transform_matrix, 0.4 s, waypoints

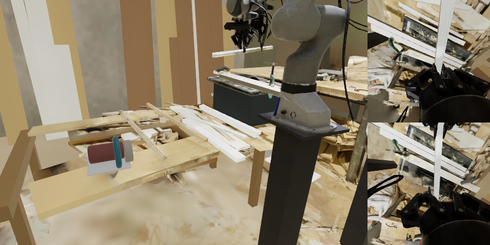R 671 28 658, -1 0 -100, 87 50 0, 51. L 593 166 608, 14 -23 -96, 86 50 0, 20. Camera -658 980 723, 88 -31 -37, -33 -94 0
right matrix: -0.497 0.868 -0.005 0.671 0.868 0.497 0.000 0.028 0.003 -0.004 -1.000 0.658; gripper: 0.051
left matrix: -0.486 0.863 0.136 0.593 0.832 0.505 -0.230 0.166 -0.267 0.001 -0.964 0.608; gripper: 0.020

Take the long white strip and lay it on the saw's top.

right matrix: -0.507 0.862 0.002 0.662 0.862 0.507 -0.005 0.049 -0.005 -0.001 -1.000 0.606; gripper: 0.050
left matrix: -0.485 0.864 0.135 0.593 0.833 0.503 -0.231 0.166 -0.267 0.001 -0.964 0.608; gripper: 0.000
